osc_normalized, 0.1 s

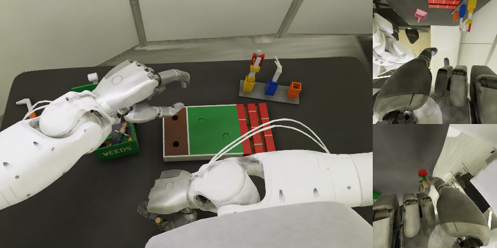R 264 128 111, -26 22 -94, -65 -76 0, 16, tips -46 -78 195, -44 -101 194, -28 -73 100, -8 -77 94, 10 -85 84. L 487 70 279, 20 -80 -57, 74 -26 62, 30, tips -50 73 195, -48 112 193, -28 77 99, -7 79 94, 11 86 83. Camera 174 71 766, 45 -2 -89, -4 -100 0

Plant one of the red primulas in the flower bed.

[0.014, -0.011, 0.012, 0.027, 0.139, -0.068, 1.00, 0.000, 0.000, 0.000, 0.000, 0.000, 0.000, 0.000, 0.000, 0.000, 0.000, 0.000, 0.000, 0.000, 0.000, 0.000, 0.000, 0.000, 0.000, 0.000, 0.000, 0.000, 0.30, 0.000, 0.000, 0.000, 0.000, 0.000, 0.000, 0.000, 0.000, 0.000, 0.000, 0.000, 0.000, 0.000, 0.000, 0.000]
